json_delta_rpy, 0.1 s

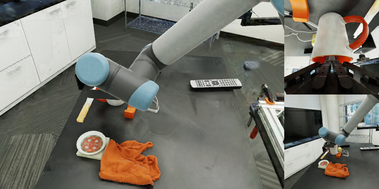R 615 -247 109, -3 -79 -61, 100 -3 0, 1. Camera 487 404 577, 4 -76 -65, -100 -6 1

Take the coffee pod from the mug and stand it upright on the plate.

{"arm": {"position": {"x": 0.2, "y": -0.7, "z": 0.0}, "rotation": {"roll": 1.9, "pitch": -0.1, "yaw": 0.0}, "grip": 0.00}}
